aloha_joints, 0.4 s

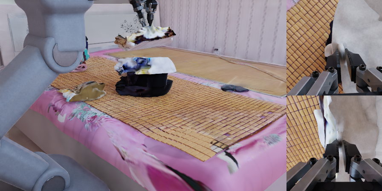R joints 63 81 -101 82 33 18 -58, 507 40 390, 9 13 -99, 29 94 15, 10. L joints -58 -61 121 -69 -107 35 31, 648 225 330, 22 -26 -94, -64 -77 6, 10. Camera -481 -1021 497, 63 71 -32, 75 -66 0
[-1.008, -1.069, 2.116, -1.203, -1.863, 0.615, 0.542, 0.10, 1.107, 1.422, -1.755, 1.423, 0.577, 0.316, -1.018, 0.10]

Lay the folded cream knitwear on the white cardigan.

[-0.929, -1.120, 2.192, -1.171, -1.926, 0.513, 0.501, 0.00, 0.992, 1.420, -1.737, 1.421, 0.493, 0.267, -0.967, 0.00]
